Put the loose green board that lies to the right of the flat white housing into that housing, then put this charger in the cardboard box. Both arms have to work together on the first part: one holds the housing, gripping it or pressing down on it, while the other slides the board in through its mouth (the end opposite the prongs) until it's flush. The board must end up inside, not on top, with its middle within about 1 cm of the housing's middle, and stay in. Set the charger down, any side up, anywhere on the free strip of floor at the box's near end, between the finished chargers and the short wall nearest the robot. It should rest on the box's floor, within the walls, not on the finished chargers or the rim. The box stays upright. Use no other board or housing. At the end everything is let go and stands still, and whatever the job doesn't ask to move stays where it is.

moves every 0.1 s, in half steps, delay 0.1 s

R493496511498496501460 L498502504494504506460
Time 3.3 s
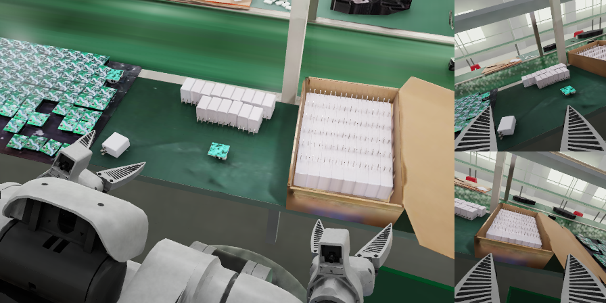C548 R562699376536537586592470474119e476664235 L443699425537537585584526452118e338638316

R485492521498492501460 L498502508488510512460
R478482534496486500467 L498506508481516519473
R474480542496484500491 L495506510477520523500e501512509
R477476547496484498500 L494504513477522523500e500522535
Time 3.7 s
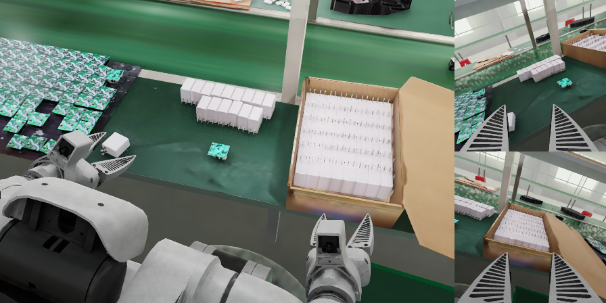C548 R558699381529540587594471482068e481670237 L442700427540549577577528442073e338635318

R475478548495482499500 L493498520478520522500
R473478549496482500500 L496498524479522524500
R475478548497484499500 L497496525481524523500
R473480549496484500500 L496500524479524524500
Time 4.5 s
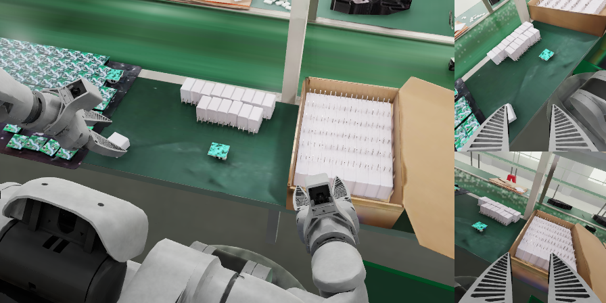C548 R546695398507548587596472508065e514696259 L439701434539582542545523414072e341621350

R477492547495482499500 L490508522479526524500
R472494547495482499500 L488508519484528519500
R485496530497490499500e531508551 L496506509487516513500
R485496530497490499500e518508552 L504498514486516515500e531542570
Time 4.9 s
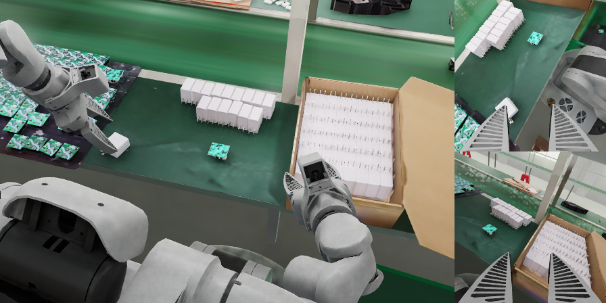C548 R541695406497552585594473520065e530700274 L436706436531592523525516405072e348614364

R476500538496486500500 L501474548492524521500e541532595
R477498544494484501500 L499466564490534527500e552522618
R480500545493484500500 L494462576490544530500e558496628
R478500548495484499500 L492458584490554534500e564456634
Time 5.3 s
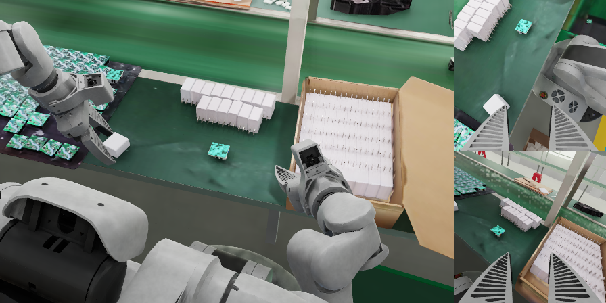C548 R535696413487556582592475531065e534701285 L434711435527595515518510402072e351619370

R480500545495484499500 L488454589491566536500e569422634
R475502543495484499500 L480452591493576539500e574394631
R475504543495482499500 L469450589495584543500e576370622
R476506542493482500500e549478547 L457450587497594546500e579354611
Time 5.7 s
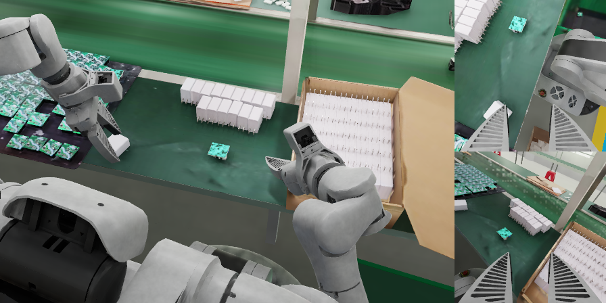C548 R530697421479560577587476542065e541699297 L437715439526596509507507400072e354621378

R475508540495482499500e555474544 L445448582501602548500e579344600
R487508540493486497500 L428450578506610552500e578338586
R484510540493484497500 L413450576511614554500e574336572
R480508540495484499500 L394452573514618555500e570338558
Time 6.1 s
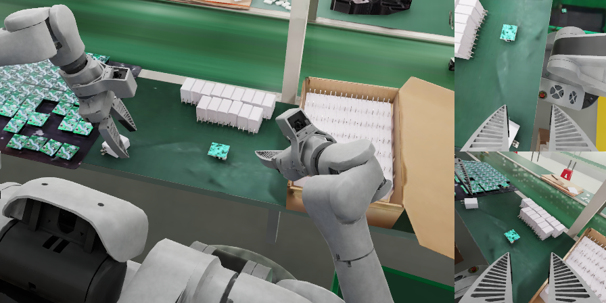C548 R525700429469564571581479554065e548695306 L444716443526597501487505401072e360618388

R478510537495482499500 L382456571519618554500e563346544
R486504523497488499500e535476523 L376454565518598550500e552358525
R496498509e535480504 L377452560517578544500e541372510
R500506516496494498500 L388454558517572536500e534392503
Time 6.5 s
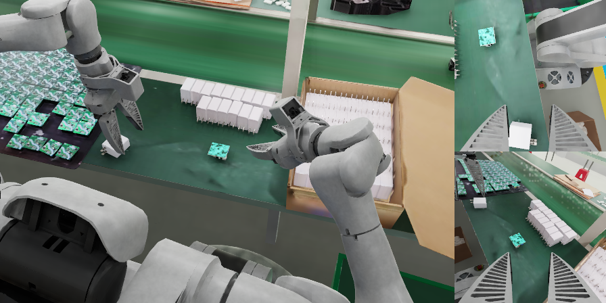C548 R521702434463566565576481562065e553691313 L441717446515599496453504412072e366609395

R482514525493486500500 L413458557516568527500e528416500
R480512533495484499500 L452462552516560516500e523442500
R478512534493484497500e531464540 L494476536512548504500
R477512532492482498500e536458541 L504496523507542503500
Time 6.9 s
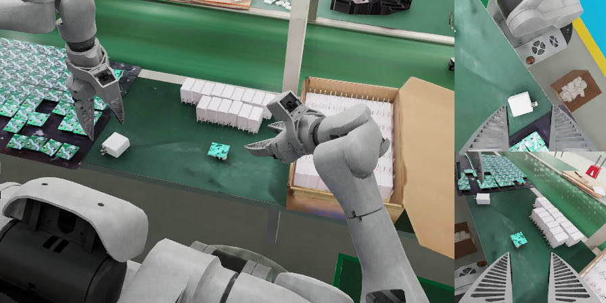C548 R517706438458569558570484570065e556687318 L428714453499600502421500438072e371597396

R497508537495486496500 L498508513504540502500
R490510534496484498500 L497512507502540503500
R482514527495482499500e519462540 L496514505502540503500e521480508
R482514527495484499500e522456540 L499514505504540502500e524478509
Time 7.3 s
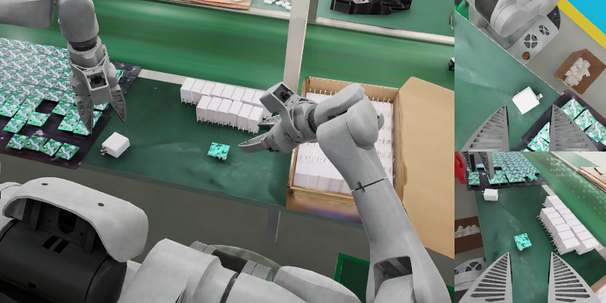C548 R513711443452573549560487579065e560680327 L427716455498600504407500463072e374595397

R498510532495486496500 L505498516505540501500
R494512529493484497500 L502502511503540501500
R487514524495482499500 L498512504503542501500
R485514525495484499500e505458544 L498514501503542501500
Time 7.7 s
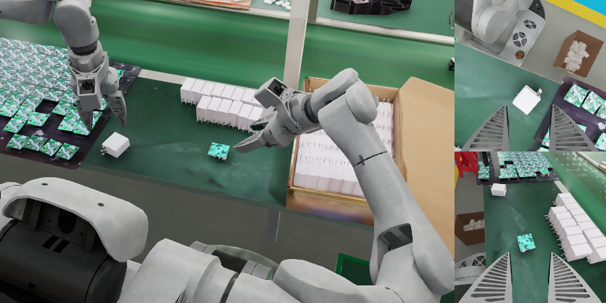C548 R510716447448576539551491586065e562673335 L426717458499600508400499491072e377593399

R487516522493484497500e505452544 L500514500500540500500e515498510
R499506526497484495500 L500514500500540500500e515500510
R492510521495484496500 L497514499501540502500
R489514516493484497500 L501514497500536500500
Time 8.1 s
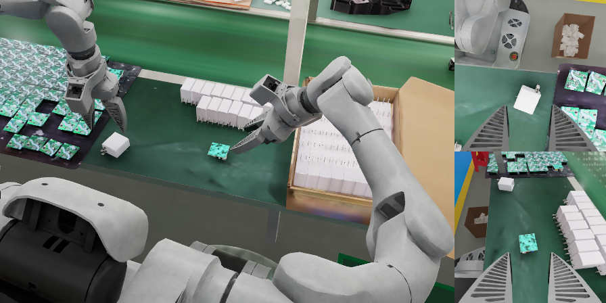C548 R508721450446579528540495591065e561666343 L426720459501600510402499520072e379593401

R494506513496490498500e499466529 L500510496498522501500
R495506510499492498500e505466520 L499510494498518501500
R504502514499492498500 L499508498500522500500
R500502512499492498500 L498510497498520501500
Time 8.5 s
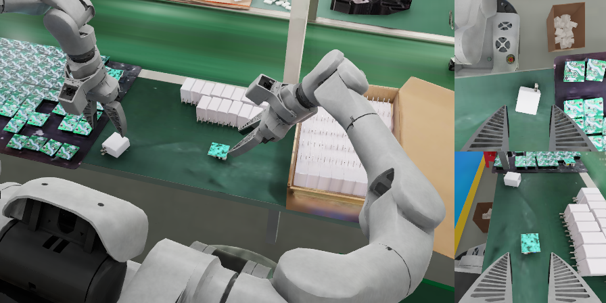C548 R506725451445581521533499594065e559661348 L426722459503599510407499537072e381594402

R494504506499492498500 L497508495498516501500
R497504502e504478511 L498506497498510501500
R497506502499496498500e505474513 L500506496500510500500
R504498511499496498500 L499506498500514500500
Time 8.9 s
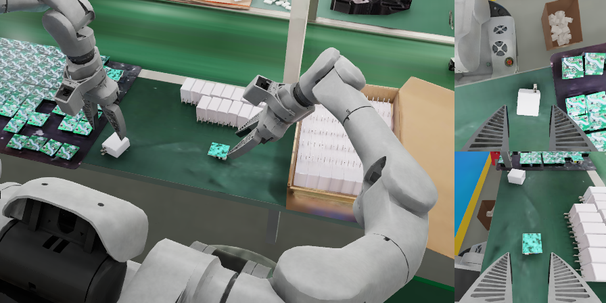C548 R505727451445582516529500596065e558658352 L426723459503600509411499546072e381595402

R501500509499494498500 L500506496497516499500
R495500503 L497506495498510501500
L497504495
Re505486504
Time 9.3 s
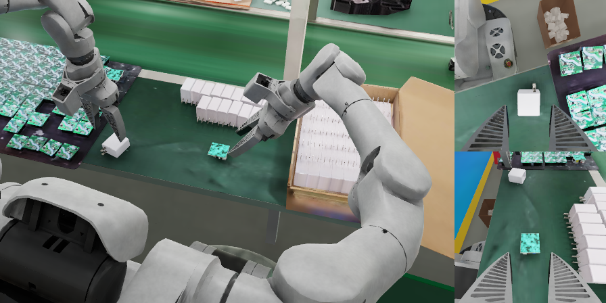C548 R505727452444582515526501596065e556656354 L426724459504600509415499553072e381596402

Re507488503
R504494507
R500496504
R499496503
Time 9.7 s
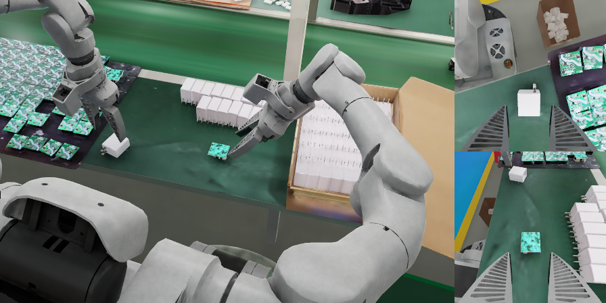C548 R505727452445582514526501597065e557655354 L426724459504600509415499553072e381596402

R499496503
R499496503
R499496503
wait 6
R490518503 L502522499
R483530503 L503540498
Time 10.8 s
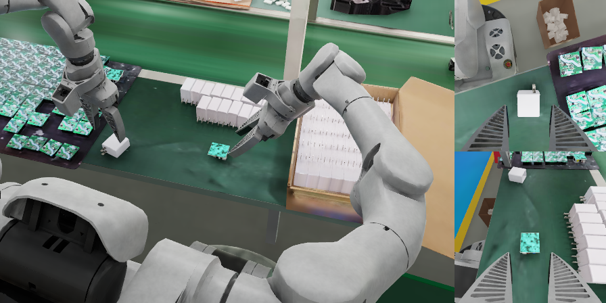C548 R505727453445582515526500597065e556655354 L426724459504600509416498554072e381596403

R478538499 L509542499
R489526497 L509524499
R492522498e494494506 L507520500
R493524500e495492508 L507520503
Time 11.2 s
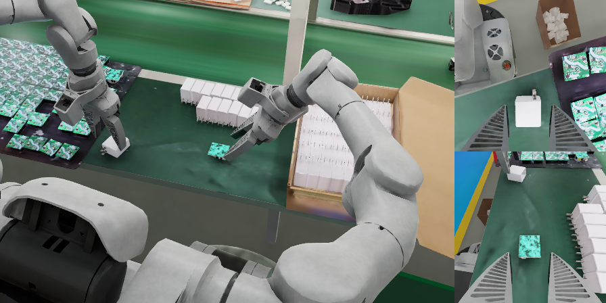C548 R502732453445582514526501597065e554656355 L425731458503600508416498554072e382599404

R492510507 L508520502
R491510505 L508516502
R492512502 L507514503
R493512500 L507512503
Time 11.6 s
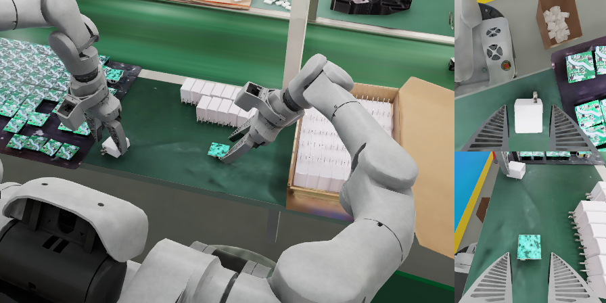C548 R500734454445582515526500597065e553656356 L426735458503600508416498554072e383600405

R493514497 L507510503
R493514497 L507510503e509494504
R495516499e497492507 L505510504e509494504
R496512498e499490505 L509500511
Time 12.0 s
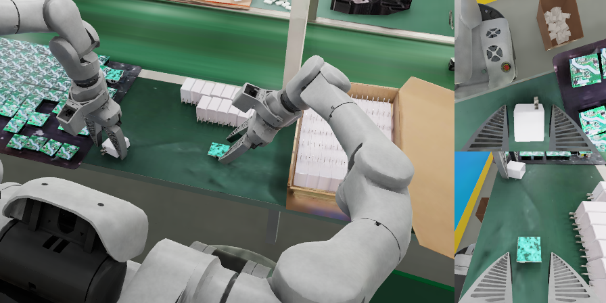C548 R499737454445582514526501597065e552656356 L425738457503600507416498554072e383601405

R503496505 L511498510
L507498508
L506498506
L506498506
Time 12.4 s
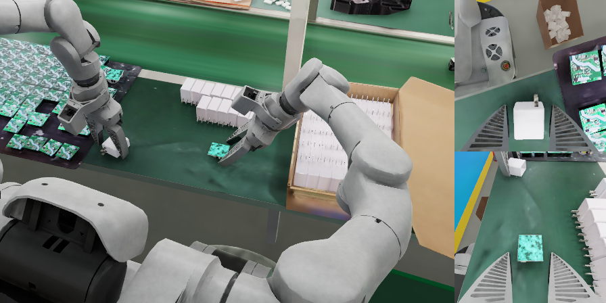C548 R499737454445582514526501597065e553655356 L426738458503600508416498554072e384600406

L507498503
L507498503
L505498504
L506498506
L506498506
L505498504
L507498503
L507498503
L505498504
R500500500500500500495 L505498504501500497495
R500500500500500500495 L505498504501500497495
R500500500500500500492 L507498503501500497492
R500500500500500500492 L507498503501500497492
R500500500500500500492 L507498503502500499492
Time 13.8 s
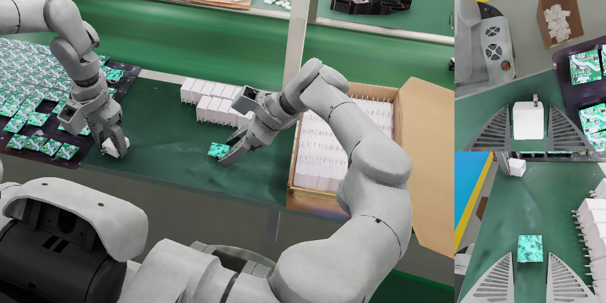C548 R499737454445582514526501597056e553655356 L425738458504600508416499554061e384600405

R500500500500500500492 L507498503500500500492
R500500500500500500492 L508496505501498497492
R500500500500500500492 L507496500501498497492
R500500500500500500492 L507498500499500498492
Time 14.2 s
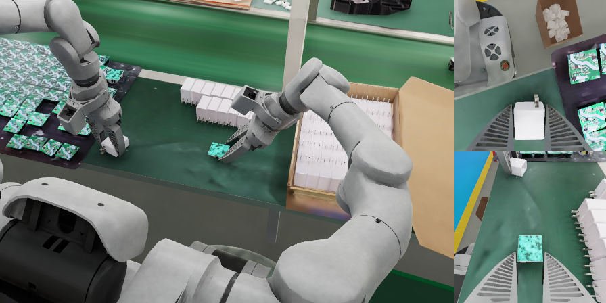C548 R499737454445582514526501597042e553655356 L425738458503600509416498554052e384600406

R500500500500500500492 L509496504499500498495
R500500500500500500495 L507498500499500498506
R500500500500500500495 L506500499
R500500500500500500506 L506500499
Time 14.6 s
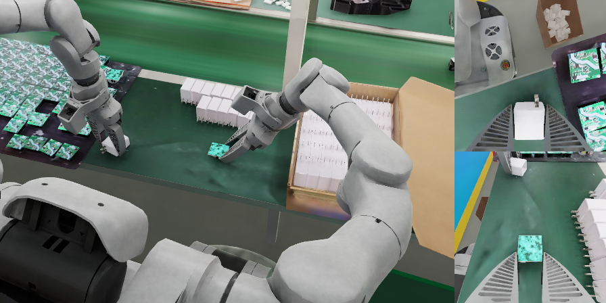C548 R499737454445582514526501597040e553655356 L426738459504600508416498554052e384600406

L504498500
L504498500
L504498500
L505498501
L505498501
R500492500 L509476499502502499500
R501486497 L512454497502506499500
R503478493 L543450493499528498500
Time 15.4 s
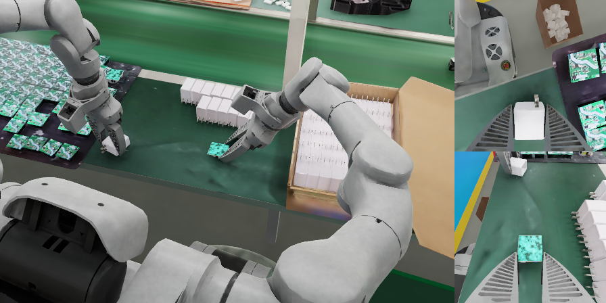C548 R499736454445582514526500597040e553655356 L426735458504600509417498555052e385599405

R504476491498504501500 L570458488499550498500
R508482486498506501500 L584480480500562500500
R511490479499508498500 L586500472498564501500
R511498472499510498500e550492467 L590508467496566500500
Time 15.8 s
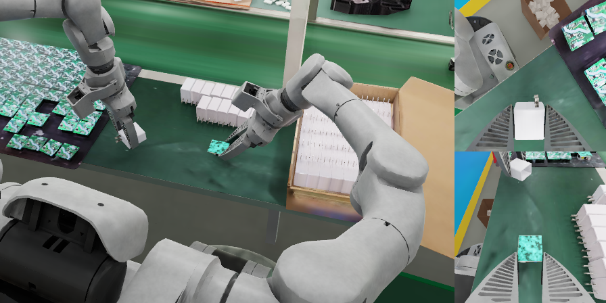C548 R499732452445582515528500596040e558654353 L439728457507599508441498581052e390595406

R513502467498512501500 L594508469497566499500
R519506465499512498500 L602506471499568498500
R518506464499512498500 L602508471499570498500
R514508457498512501500 L603504473499572498500
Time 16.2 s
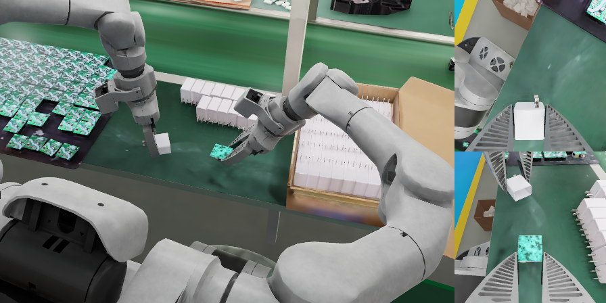C548 R501732446447582520535500594040e567653346 L457730453508600503485498599052e402594409

R514510454498514501500 L601502474499572498500
R514516454497514499500 L592510478499566498500
R514518457496512500500 L583520478499558498500
R506520471496508500500 L551530481497536499500
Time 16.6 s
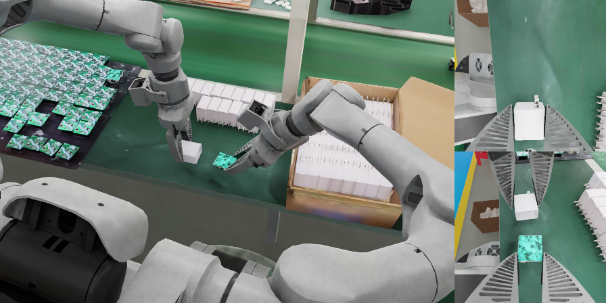C548 R503732439448582525543500590040e574654338 L475732450509600499533498594052e415593411

R500520484497506499500 L527534486498518501500
R497516490 L509530492498510501500
R498514492 L509522492497506499500
R492510498 L504512495
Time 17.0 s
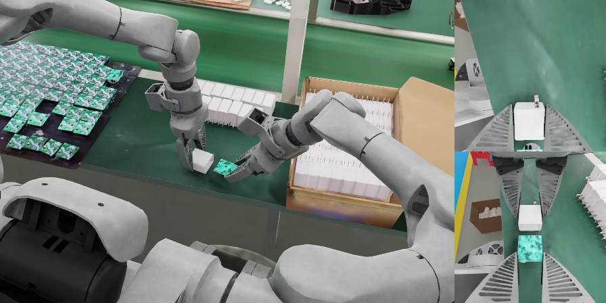C548 R503735436449582526545500589040e575656336 L481737448509600497545499589052e422596411

R483508503 L501504495
R484506505 L502502496
R488506503e489514504 L502500496
R496506500e493512500 L502500496
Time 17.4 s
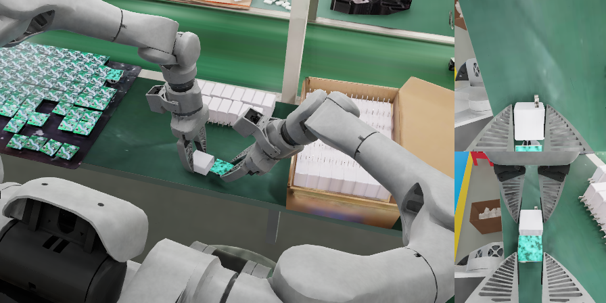C548 R500735438449582526545500589040e574656337 L481738448509600497545499589052e422597412

R499512494 L502500496e510494497
R504510495 L502500496e510494497
R504508495 L502500496
R505508497 L502500496
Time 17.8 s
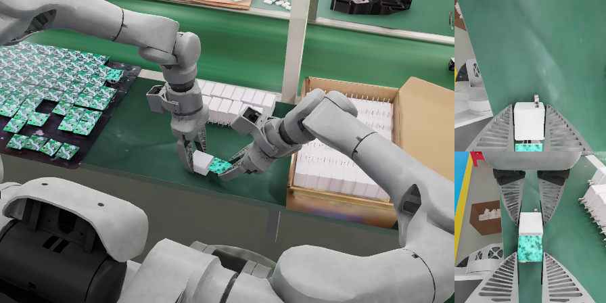C548 R500735438449582526545500589040e573657337 L481738448509600497546499589052e423596411

R505508497 L502500496
R505508497 L502500496
R502508496 L502500496
R502508496 L502500496
R502506496 L502500496
R503506498
R503506498
R503506498
R502506496
R502506496
R501504497
R502504499
R502504499
R501504497
R501504497
R501504497
R501504497
R502504499
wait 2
R497502502
R493502504503500501500
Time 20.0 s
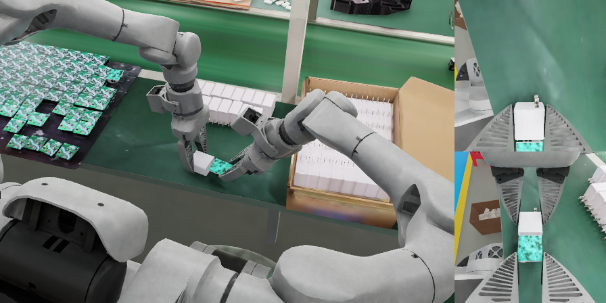C548 R500736438449582525546501589040e573658337 L481738448509600496546499589052e423596411

R495502503
R495500503
R492496507
R492494507
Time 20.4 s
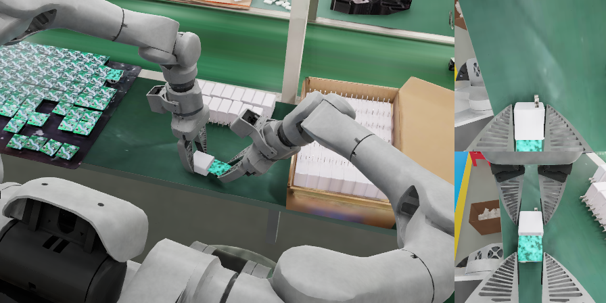C548 R499737438449582526546500589040e572658337 L481738448509600496546499589052e423596411

R495494508
R493494509
R490492511
R492492510
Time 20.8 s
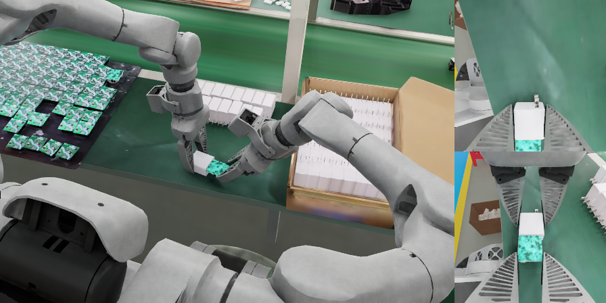C548 R498737438449582526546501589040e572658338 L481738448509600496546499589052e423596411

R492492507
R492492507
R493492509
R493490509
R492490507
R492492507
R492492507
R492490507
R493490509
R494492506
R494492506
R492490507
R500492504
R507494503502500499500
R508494502
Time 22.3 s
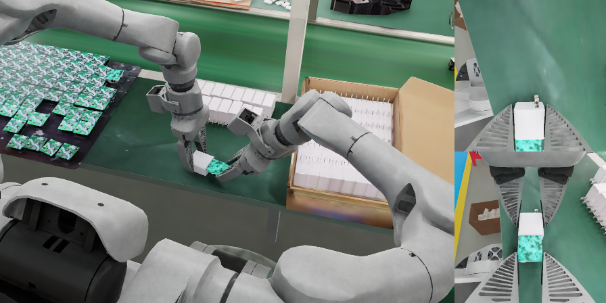C548 R498737438449582526546500589040e572658338 L481738448509600496546499589052e423596411

R508496502
R505498501
R498496504
R491496505
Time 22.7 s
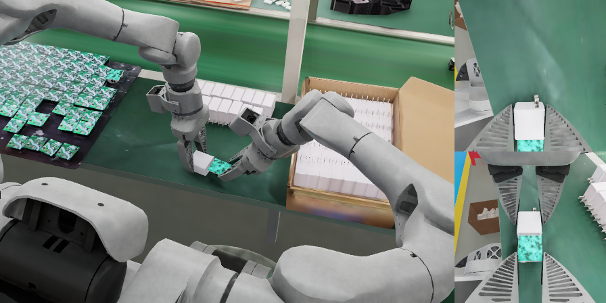C548 R499736438450582526546500589040e572658338 L481738448509600496546499589052e423596411

R493496504
R497496507
R495496508
R495496508
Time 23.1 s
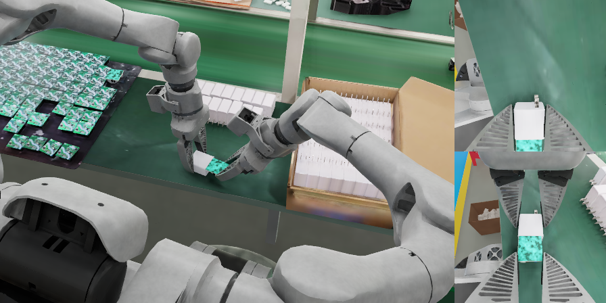C548 R498736439450582526546500589040e571658339 L481738448509600496546499589052e423596411

R499496505
R500496504
R502496503
R502496503
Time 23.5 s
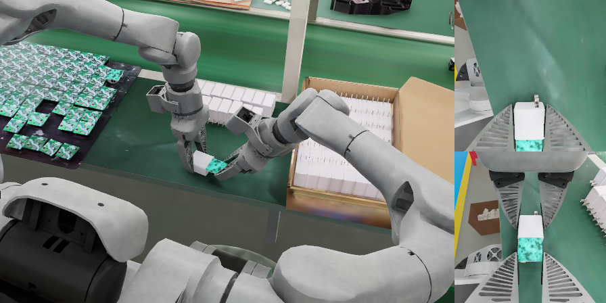C548 R497736439450582526546500589040e571658339 L481738448509600496546499589052e423596411

R501496502
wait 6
R495500503
R491502505
R488502507
R488500507
R490500506
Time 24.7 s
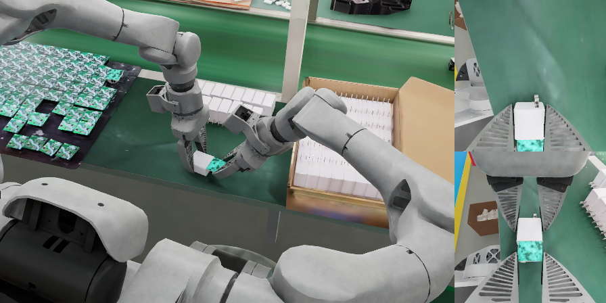C548 R496736440450582526546500589040e570658340 L481738448509600496546499589052e423596411

R493500504
R493500504
R491502505
R490500506
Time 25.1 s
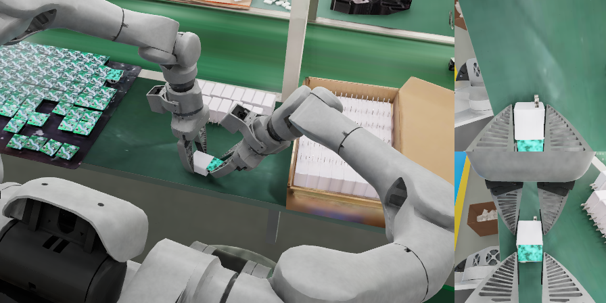C548 R494736441450582526546500589040e569658341 L481738448509600496546499589052e423596411

R491500505
R495500503
hold
hold
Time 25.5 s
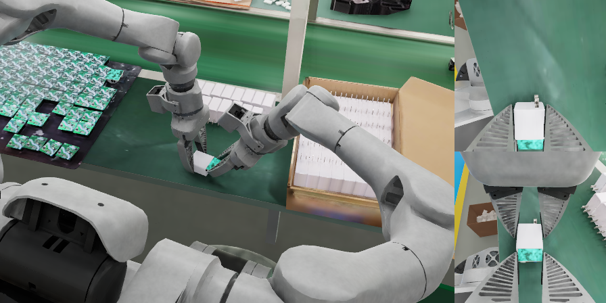C548 R493736442450582526546500589040e568659342 L481738448509600496546499589052e423596411

hold
R500500500500500500514
R500500500500500500514
R500500500500500500509
hold
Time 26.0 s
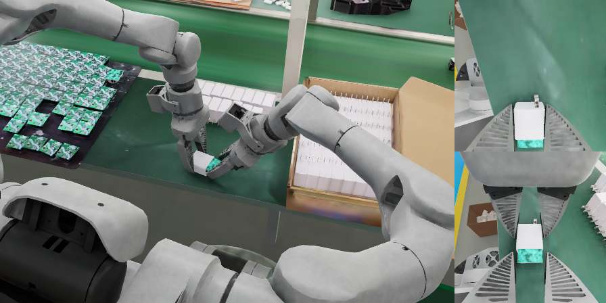C548 R493736442450582526546500589052e568659342 L481738448509600496546499589052e423596411

hold
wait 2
R509502495
R515502491
R514502489
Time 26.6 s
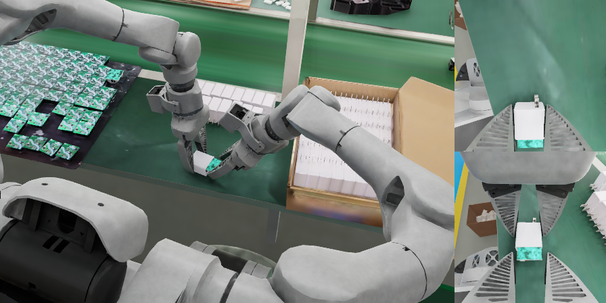C548 R494736441450583526546500589053e568659342 L481738448509600496546499589052e423596411

R505502492
R502502492
R503504489
R504504488
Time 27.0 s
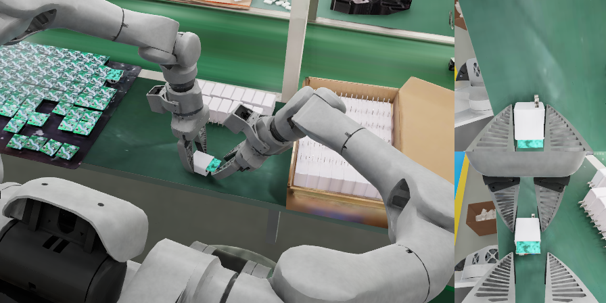C548 R497736441450583527547499588053e570658340 L481738448509600496546499589052e423596411

R505504490
R505504490
R502504492
R499504494
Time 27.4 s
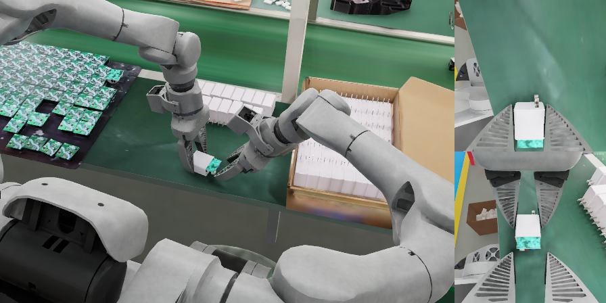C548 R498736440450583527547499588053e571658339 L481738448509600496546499589052e423596411

R497504495
R497504495
R498504497
R499502498
